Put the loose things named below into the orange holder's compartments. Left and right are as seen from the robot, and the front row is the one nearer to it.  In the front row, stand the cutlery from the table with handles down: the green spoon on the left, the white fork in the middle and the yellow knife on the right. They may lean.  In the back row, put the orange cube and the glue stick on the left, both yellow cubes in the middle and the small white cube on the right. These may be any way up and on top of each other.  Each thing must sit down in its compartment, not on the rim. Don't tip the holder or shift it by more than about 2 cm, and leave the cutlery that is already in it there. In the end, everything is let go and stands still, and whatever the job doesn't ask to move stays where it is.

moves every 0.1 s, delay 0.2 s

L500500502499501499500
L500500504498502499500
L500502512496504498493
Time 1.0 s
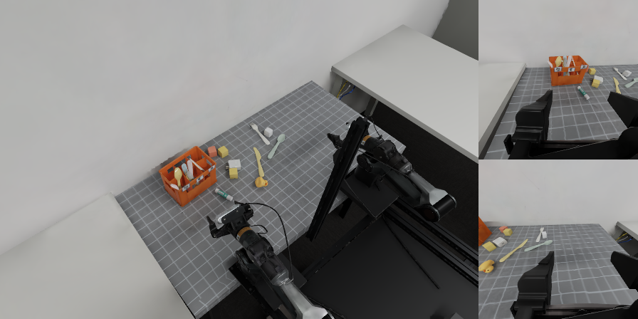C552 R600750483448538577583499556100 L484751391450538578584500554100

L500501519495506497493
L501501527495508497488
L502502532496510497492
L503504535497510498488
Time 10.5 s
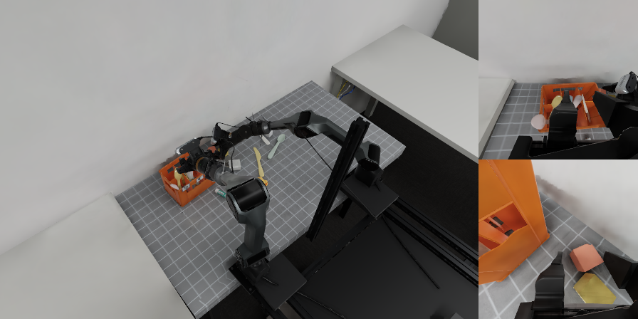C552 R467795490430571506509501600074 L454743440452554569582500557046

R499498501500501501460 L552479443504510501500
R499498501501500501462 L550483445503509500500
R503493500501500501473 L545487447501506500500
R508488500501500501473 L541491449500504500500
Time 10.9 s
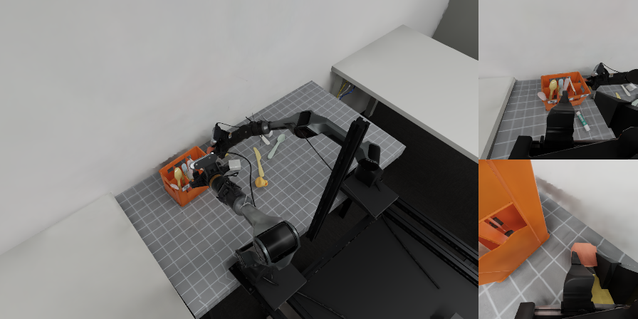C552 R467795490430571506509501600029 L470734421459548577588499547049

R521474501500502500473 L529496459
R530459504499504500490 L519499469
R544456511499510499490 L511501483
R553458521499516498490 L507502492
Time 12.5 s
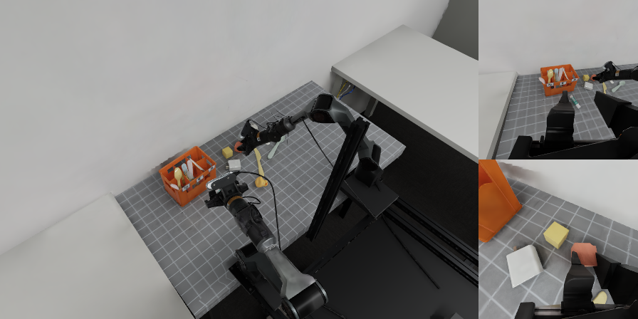C552 R499794497435572524535500594028 L481731404461548579589499545049

R500499505
R500499505
R501499505
R501499505
R501500503
hold
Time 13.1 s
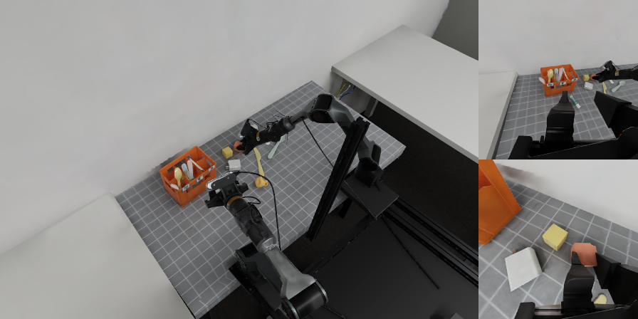C552 R499794498434571525536500593028 L481731404461548579589499545049

hold
hold
R500500500500500500540
R500500500500500500540
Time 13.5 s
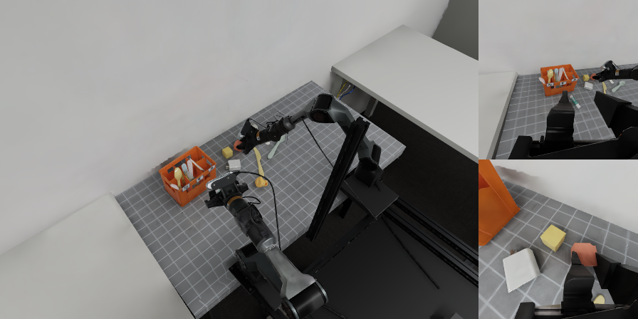C552 R499794499434571526536500593028 L481731404461548579589499545049

R500500500500500500537
R500500500500500500517
R504497498
R507493497
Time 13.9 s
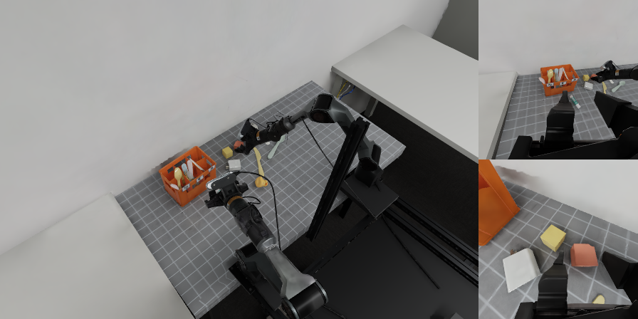C552 R499794499434571526536500593072 L481731404461548579589499545049

R520485498498502498500
R531477499497504498500
R547474510493510494488
R559476519490515491488
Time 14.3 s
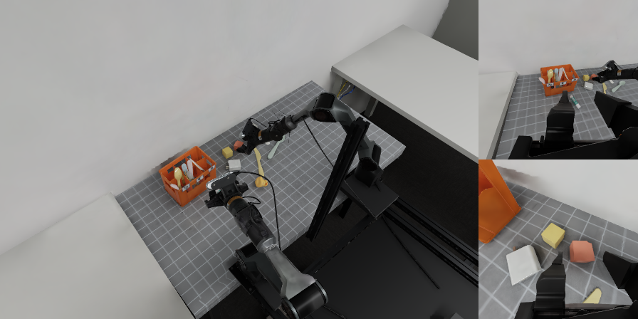C552 R503790498435571526537501593072 L481731404461548579589499545049

R570481529488521487486
R576484534488526485492
R569491534492526485495
R562497533495526486500
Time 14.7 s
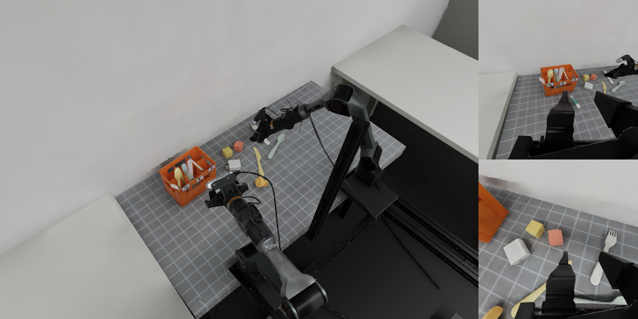C552 R522781507448580529556506583053 L481731404461548579589499545049

R542503525499518490500
R526508516499512493500
R513507507500505496500
R508506502499502497500
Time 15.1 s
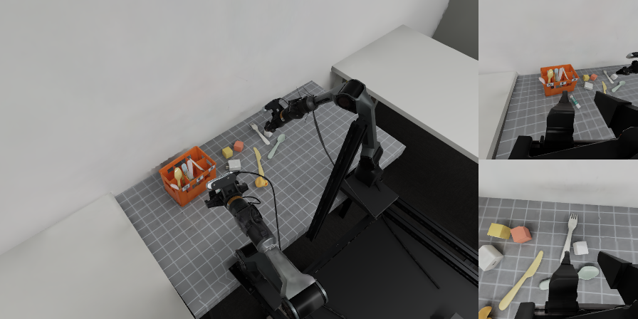C552 R536780516464586537574502568052 L481731404461548579589499545049

R506504500499501497500
R505503499
R505503499
R504503499
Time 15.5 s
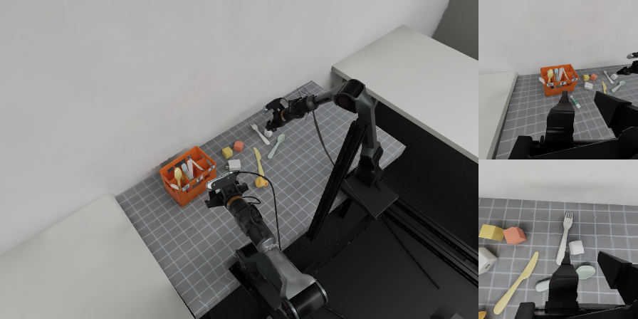C552 R537781517465586537574501567052 L481731404461548579589499545049

R503502499
R502501500
hold
hold
